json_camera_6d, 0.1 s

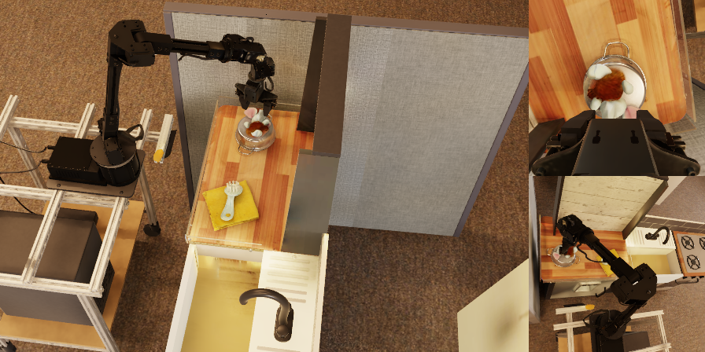R -19 -158 1473, -2 58 81, -92 -32 21, 41. Camera 1209, 0 -57 -82
{"arm": {"position": [-0.019, -0.158, 1.473], "rotation": [-0.387, 0.744, -0.545, -0.922, -0.325, 0.212], "gripper": 0.041}}

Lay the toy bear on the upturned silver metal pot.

{"arm": {"position": [-0.024, -0.172, 1.427], "rotation": [-0.390, 0.749, -0.535, -0.921, -0.317, 0.227], "gripper": 0.056}}
